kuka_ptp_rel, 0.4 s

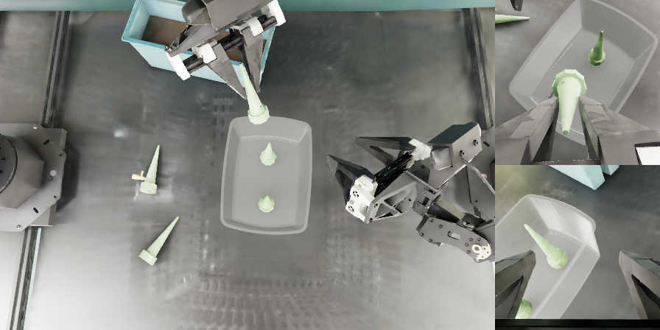R joints 30 -4 54 -85 62 159, 19 -137 146, 65 64 -41, 53 -77 -36, 63. L joints 30 14 -1 -48 79 98, 88 18 222, -62 -40 -68, -54 84 0, 13. Camera -133 1 686, 23 4 -97, 2 -100 -3

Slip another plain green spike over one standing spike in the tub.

R: PTP_REL {A1 2.60, A2 0.13, A3 2.32, A4 0.41, A5 1.16, A6 5.64}
R: GRIP(64.4)
L: PTP_REL {A1 -11.95, A2 3.63, A3 -10.80, A4 23.10, A5 1.93, A6 -17.91}
L: GRIP(0.0)
